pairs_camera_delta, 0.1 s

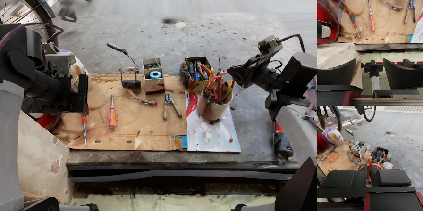R 255 -127 599, -57 -61 55, 82 -45 35, 9. L -253 14 496, 4 16 99, 100 0 -4, 87. Camera 700, -2 -59 -80

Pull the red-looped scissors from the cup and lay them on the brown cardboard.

R: position x=+2 y=+17 z=+11 rotation rx=-3.5 ry=+3.3 rz=+0.1 grip=+21 | L: position x=+0 y=+0 z=+0
